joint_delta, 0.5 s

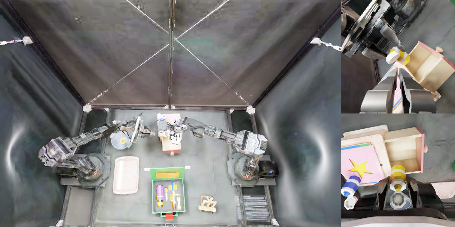R joints -23 12 -4 7 62 -21, 169 -7 177, 4 35 -94, -100 8 -1, 30. L joints 49 -10 45 -96 47 -9, 166 94 215, -5 -94 -35, -63 30 -71, 0. Camera -204 20 1248, 43 -2 -90, 0 -100 2

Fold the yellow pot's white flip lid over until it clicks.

R504491499510496497470
